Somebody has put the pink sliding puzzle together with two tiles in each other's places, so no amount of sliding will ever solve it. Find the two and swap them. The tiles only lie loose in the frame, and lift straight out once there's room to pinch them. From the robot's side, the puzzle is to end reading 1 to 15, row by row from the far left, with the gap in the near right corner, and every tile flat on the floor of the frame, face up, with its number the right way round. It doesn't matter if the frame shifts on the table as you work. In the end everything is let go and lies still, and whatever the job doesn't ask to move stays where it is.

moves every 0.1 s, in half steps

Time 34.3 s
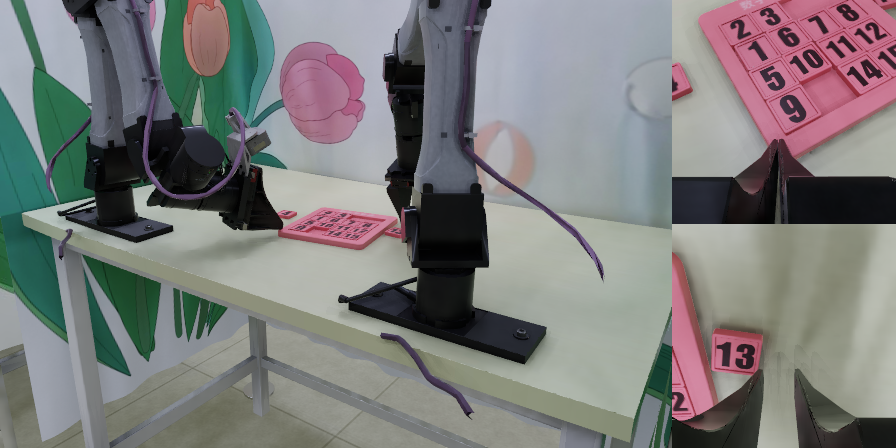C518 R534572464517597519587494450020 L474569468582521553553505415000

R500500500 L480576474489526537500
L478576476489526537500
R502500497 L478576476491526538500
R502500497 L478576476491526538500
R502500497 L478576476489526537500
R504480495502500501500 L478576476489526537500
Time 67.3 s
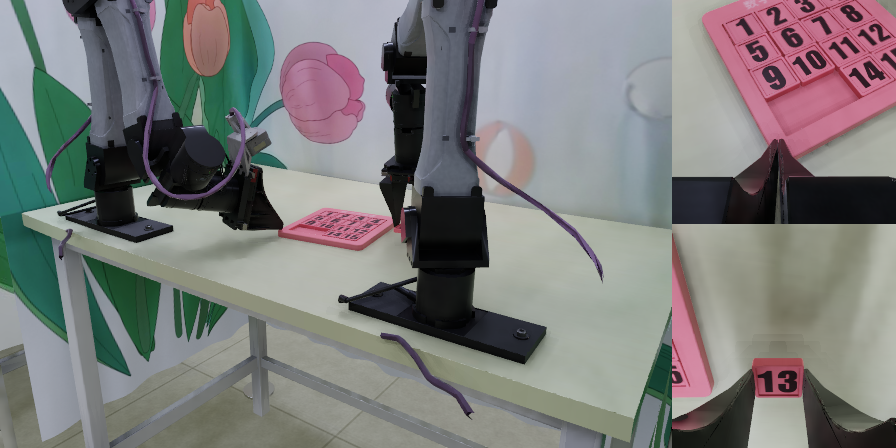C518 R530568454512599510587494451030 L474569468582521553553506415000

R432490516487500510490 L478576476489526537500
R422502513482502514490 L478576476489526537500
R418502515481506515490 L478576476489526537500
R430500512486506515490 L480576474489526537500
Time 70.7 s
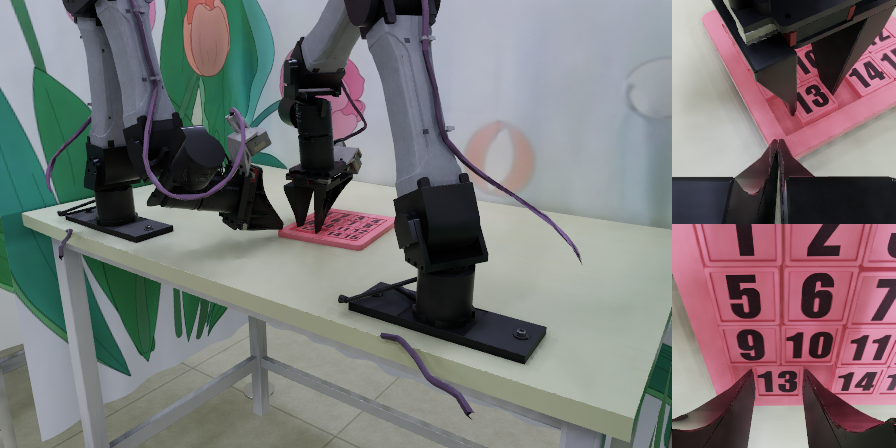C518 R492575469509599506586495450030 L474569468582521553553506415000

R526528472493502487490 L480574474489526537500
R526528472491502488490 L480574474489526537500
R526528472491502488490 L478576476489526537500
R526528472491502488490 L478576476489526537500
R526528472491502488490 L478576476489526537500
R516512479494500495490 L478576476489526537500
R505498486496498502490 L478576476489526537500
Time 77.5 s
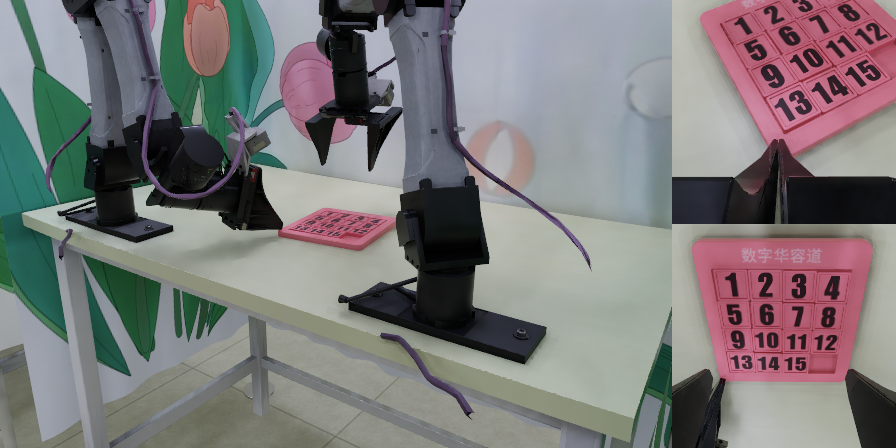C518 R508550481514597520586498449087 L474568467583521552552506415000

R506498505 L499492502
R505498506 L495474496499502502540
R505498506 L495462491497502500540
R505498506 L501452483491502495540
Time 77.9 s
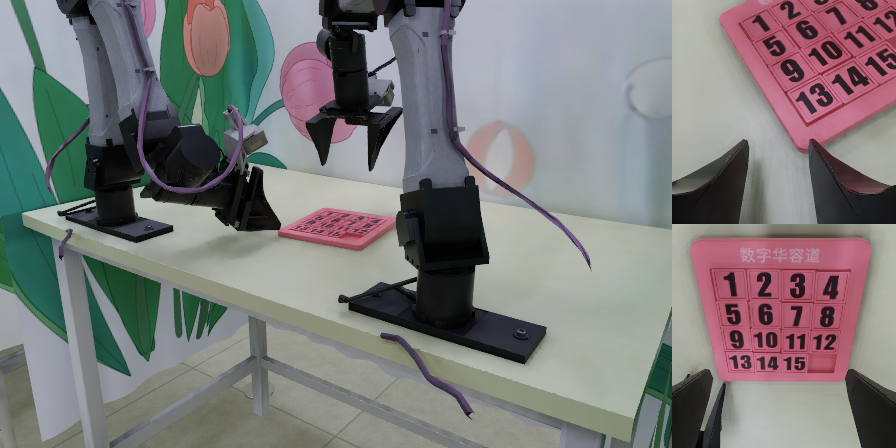C518 R508550481514597520586498449087 L470567470582523553551514415042

R505498506 L511454476486502489540
R507498508 L514456475485500486540
R505498506 L512462479487500490523
R504500505 L510460480487498490506
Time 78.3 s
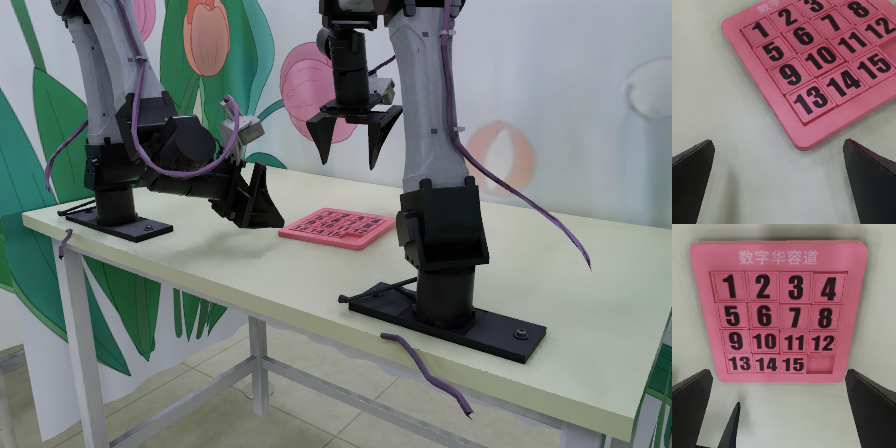C518 R509549481515597520586498449087 L470563468582524552550514415085

R502502504 L510458480487498487500
R502502504 L512458479487498487500
R502502504 L512458481487498487500
R502502504 L512460481487498487500
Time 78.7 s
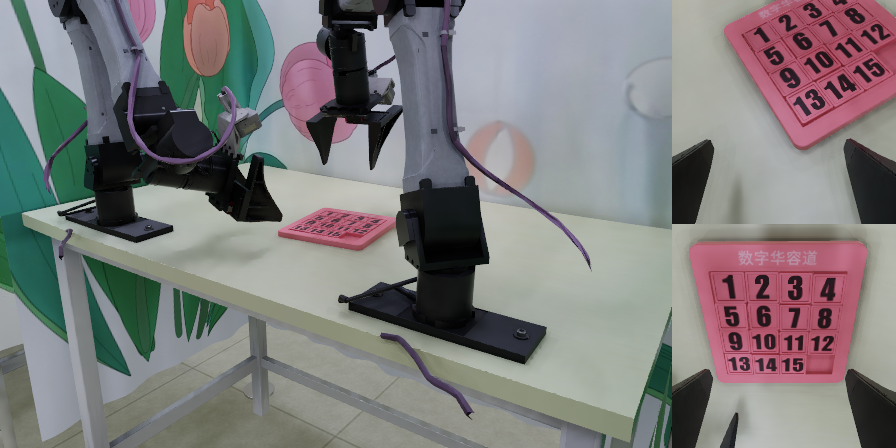C518 R509549481515597520586497449087 L469561468582524552550513415086

R502502504 L512466484489498489500
R500502503 L514472485489500489500
L514476485490500490500
L511478489491500493500
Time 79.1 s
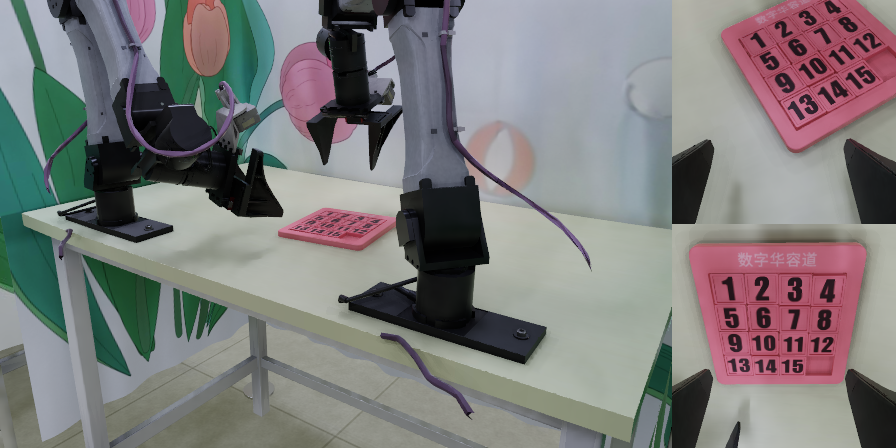C518 R509549481515597520586497449087 L470559467582523552551510414086

L510480490492500494500
L510480490492500494500
L510480490492500494500
L510480490492500494500
L510482490492500494500
L510482490494500495500
L510482490494500495500
L510482490494500495500
L510482490494500495500
L510482490494500495500
L509482492494500495500
L508488493495500496500
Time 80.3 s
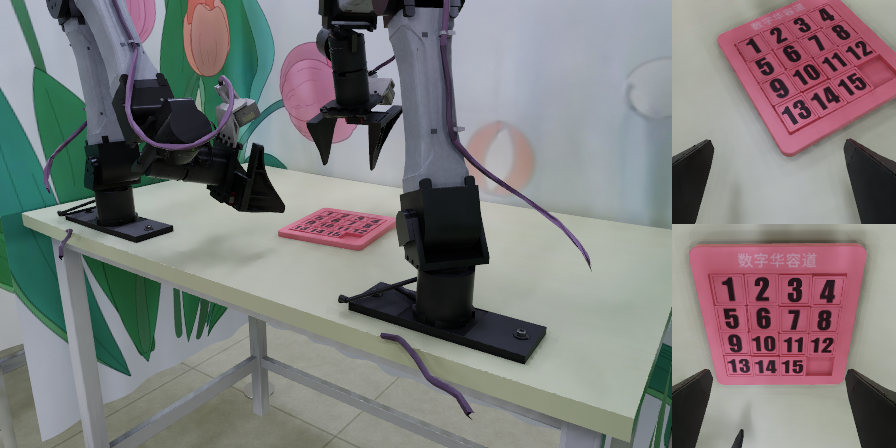C518 R509550481516597520586497449087 L470557466583522551551507414086

L502494497
hold
hold
L502498497
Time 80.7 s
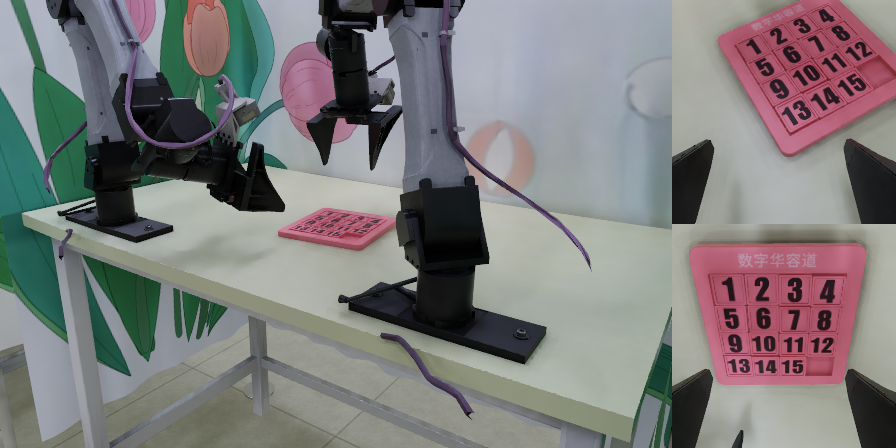C518 R509550481516597520586497449087 L470557466583522551551507414086

L502498497
L502498497
L502498497
L502498497
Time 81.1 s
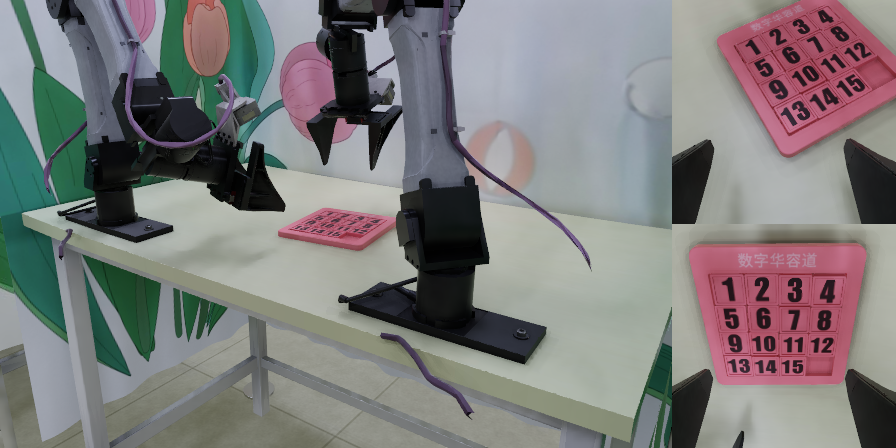C518 R509550481516597520586497449087 L470557466583522551551507414086

hold
hold
hold
hold
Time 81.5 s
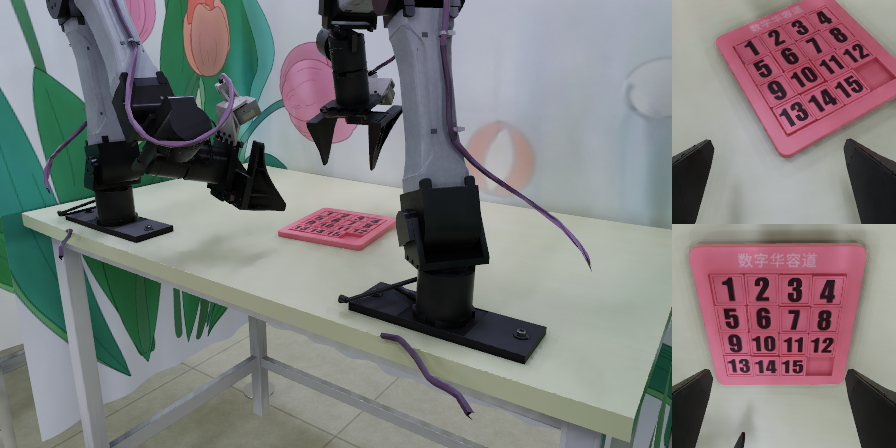C518 R509550481516597520586497449087 L471557466583522551551507414086

hold
hold
hold
hold
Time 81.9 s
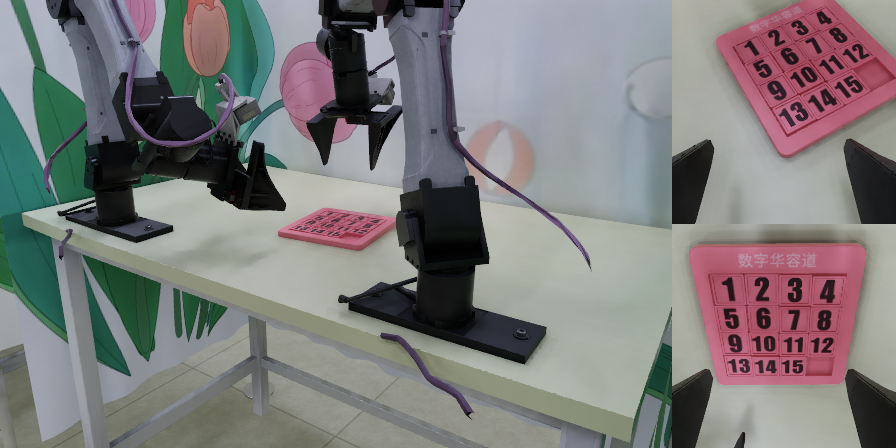C518 R509550481516597520586497449087 L471557466583522551551507414086

done
